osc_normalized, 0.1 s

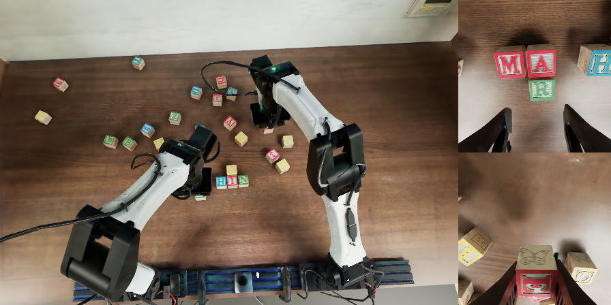R 430 -97 69, -2 -1 -100, 13 -99 0, 29. L 238 121 75, -2 1 -100, 0 -100 -1, 49. Camera 22 31 908, 36 -1 -93, -4 -100 -1

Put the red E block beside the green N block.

[-0.058, 0.008, 0.016, -0.007, 0.002, 0.102, 0.73, 0.010, 0.039, 0.018, 0.001, -0.007, -0.039, 0.02]
